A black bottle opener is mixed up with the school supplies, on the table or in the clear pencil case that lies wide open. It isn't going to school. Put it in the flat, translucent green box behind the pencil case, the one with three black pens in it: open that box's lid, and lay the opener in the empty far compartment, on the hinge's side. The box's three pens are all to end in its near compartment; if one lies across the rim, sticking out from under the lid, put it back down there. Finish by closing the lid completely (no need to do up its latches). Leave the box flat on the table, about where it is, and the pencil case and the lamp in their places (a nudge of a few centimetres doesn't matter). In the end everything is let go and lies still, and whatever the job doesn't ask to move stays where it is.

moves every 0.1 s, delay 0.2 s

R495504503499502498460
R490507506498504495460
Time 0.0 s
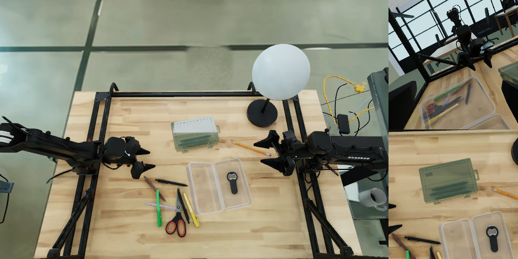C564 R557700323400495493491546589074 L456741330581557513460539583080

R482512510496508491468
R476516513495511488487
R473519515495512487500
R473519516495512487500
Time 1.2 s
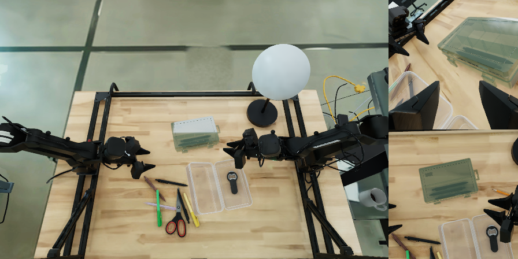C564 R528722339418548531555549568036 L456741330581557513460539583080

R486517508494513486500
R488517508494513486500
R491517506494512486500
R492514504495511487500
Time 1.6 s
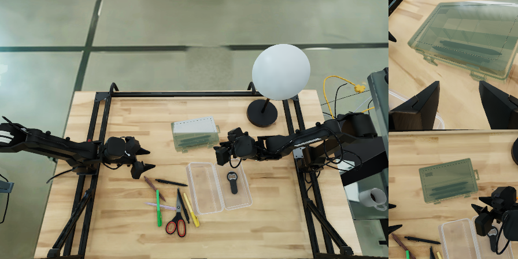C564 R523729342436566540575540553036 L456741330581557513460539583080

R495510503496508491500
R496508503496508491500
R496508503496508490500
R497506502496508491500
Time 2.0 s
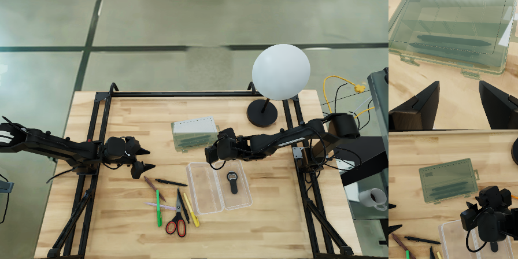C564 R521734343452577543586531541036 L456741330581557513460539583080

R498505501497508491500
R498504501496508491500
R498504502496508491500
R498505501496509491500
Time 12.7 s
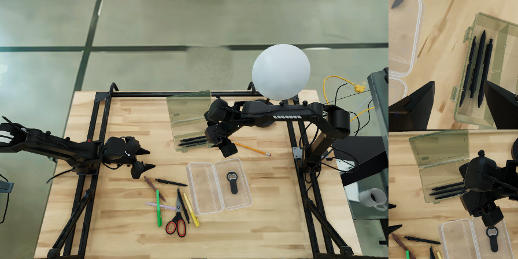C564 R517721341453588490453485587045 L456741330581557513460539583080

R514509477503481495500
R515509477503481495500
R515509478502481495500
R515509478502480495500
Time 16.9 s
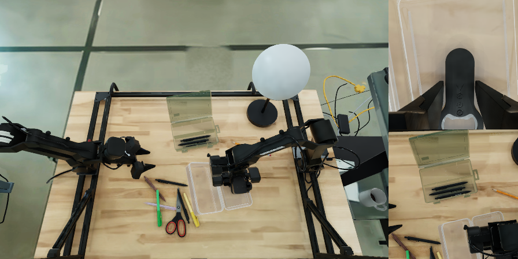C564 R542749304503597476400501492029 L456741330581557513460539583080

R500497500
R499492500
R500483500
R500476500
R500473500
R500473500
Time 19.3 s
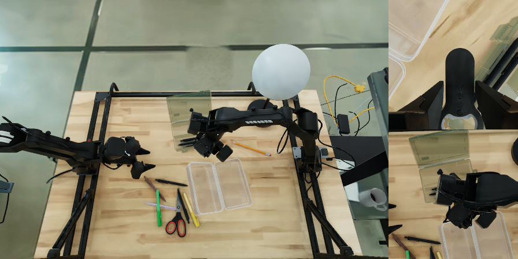C564 R509729346478598501440486579029 L456741330581557513460539583080

R487492552502529506490
R492494540502522505490
R496497523501513503490
R499499510501505501490
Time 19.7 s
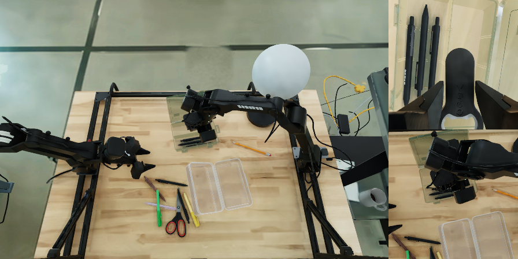C564 R503727367473595515478479595029 L456741330581557513460539583080

R499500502
hold
hold
hold
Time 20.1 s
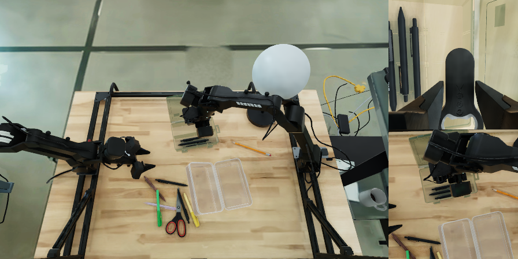C564 R502727370473595517482478596029 L456741330581557513460539583080

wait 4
R500506501
R500513500
R500523501
R500529501
R500528502
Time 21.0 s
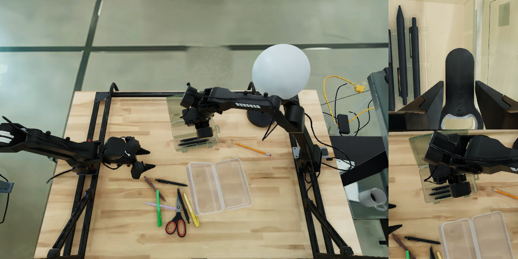C564 R502731370473595517482478596029 L456741330581557513460539583080

R500523503
R500519503
R500518502
R500516501
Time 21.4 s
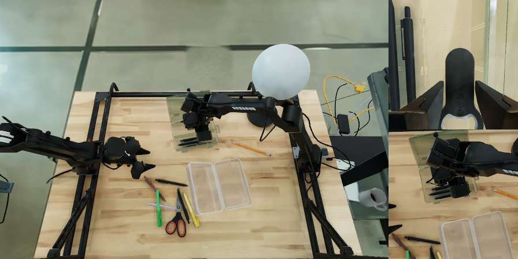C564 R502741371473595517482478596029 L456741330581557513460539583080

R500514501
R500508501500500500514
R501504500499500500505
hold
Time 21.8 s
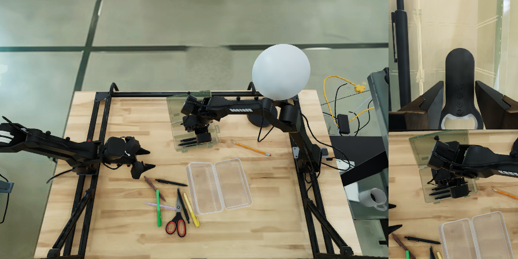C564 R502746371473595517482478596029 L456741330581557513460539583080

hold
hold
hold
hold
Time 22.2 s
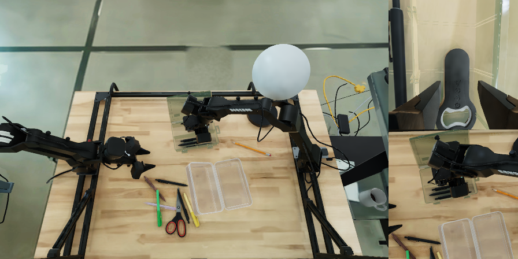C564 R502746371473595516482478596034 L456741330581557513460539583080

R502494498500499502500
R503488498500499504500
R505478497499499506500
R505469497499498508500
R502467503499498507510
R498467509500499505510
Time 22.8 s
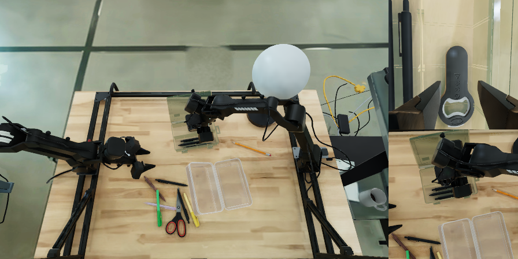C564 R504738370466593515482478596034 L456741330581557513460539583080

R494468514500499504507
R494469517500499504500
R492471519500498505500
R492473520500499505500
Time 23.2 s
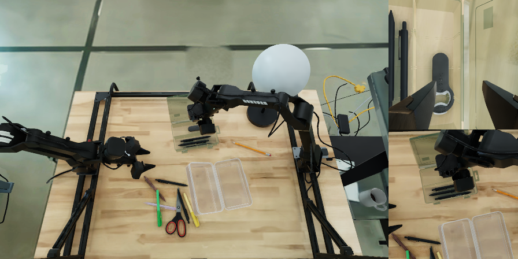C564 R502724376459590513482478596043 L456741330581557513460539583080

R491474521500499505500
R491475522500499505500
R490478524500498506500
R490480526500498506500
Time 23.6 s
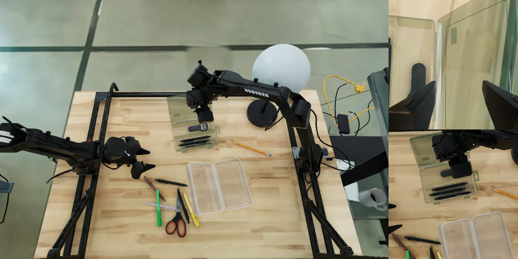C564 R498715384453587512482477596043 L456741330581557513460539583080

R493490519500499504500
R496497510
R498502504500499501500
R498501504
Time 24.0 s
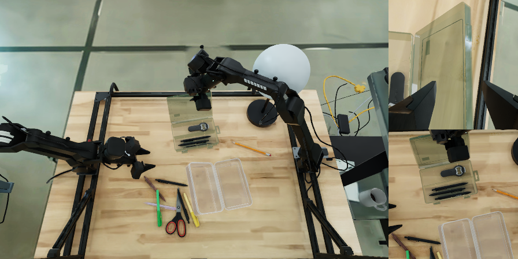C564 R495711391448585511482476595043 L456741330581557513460539583080

R498500505500500502500
R498499505
R499501503
hold
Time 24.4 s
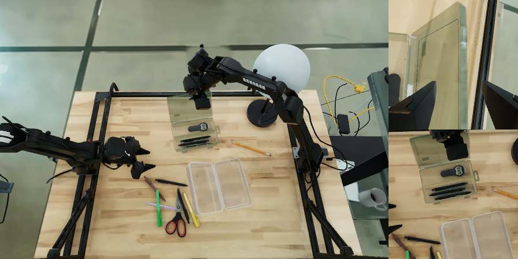C564 R495711393446583511482476595043 L456741330581557513460539583080

hold
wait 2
R500505501
R500509502
R500517502
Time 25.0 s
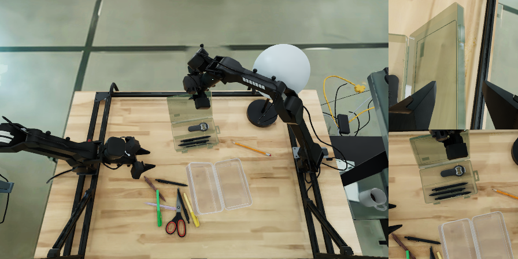C564 R494712393446584511482476595043 L456741330581557513460539583080

R500520502
R500519502
R500514502500501500500
R500507501500501500479
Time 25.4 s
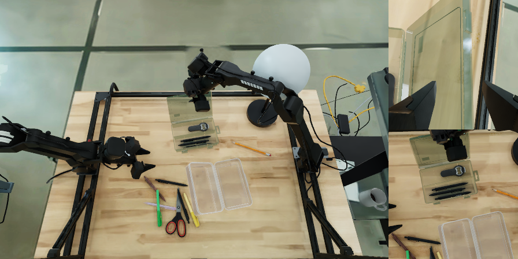C564 R495719394446584511482476595043 L456741330581557513460539583080

R500503500500500500479
R500500500500500500486
hold
hold
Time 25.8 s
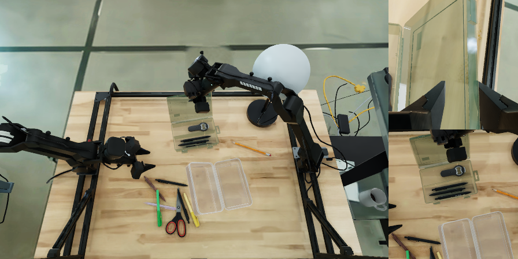C564 R495720394446584511483476595025 L456741330581557513460539583080

hold
R501497496505500501507
R501494492511500502500
R502493487516500502500
R503492485519501503500
R503494482520501503500
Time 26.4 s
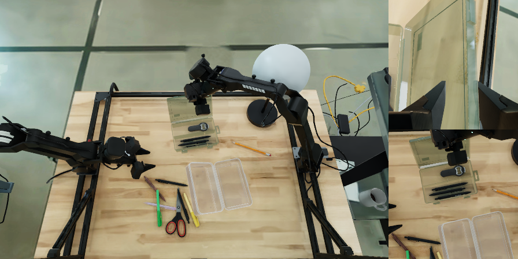C564 R495718390443579524484461590025 L456741330581557513460539583080

R503494482520500503500
R504497480518500503500
R504497478517500503500
R505501472507500501519
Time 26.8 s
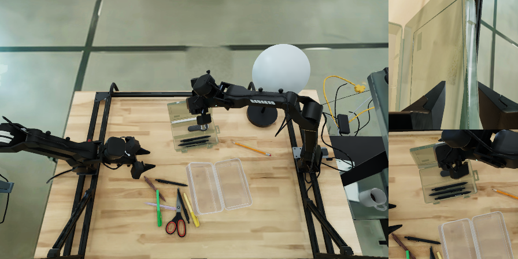C564 R496715384440568542486439578025 L456741330581557513460539583080

R506505468497500499520
R505507466489500498514
R505507465486500498500
R506508465484500498500
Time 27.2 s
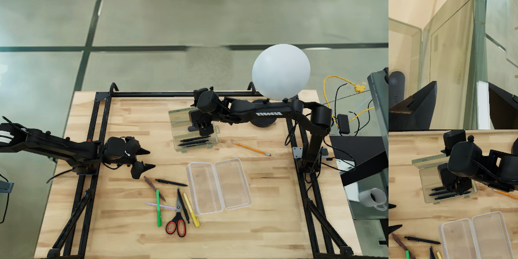C564 R499717372440567543486438577043 L456741330581557513460539583080

R506509466482500497500
R505511468481499497500
R505513471480500497500
R504517475480500497500
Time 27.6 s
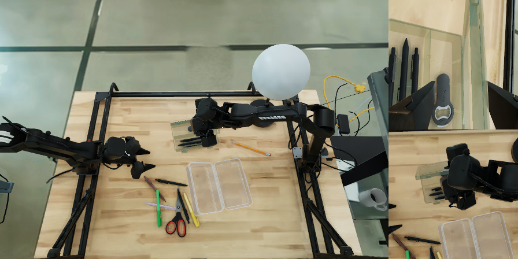C564 R501720359444579525484459590043 L456741330581557513460539583080

R503520477480500497500
R503523481480499497500
R503524483480500497500
R502525488481500496500
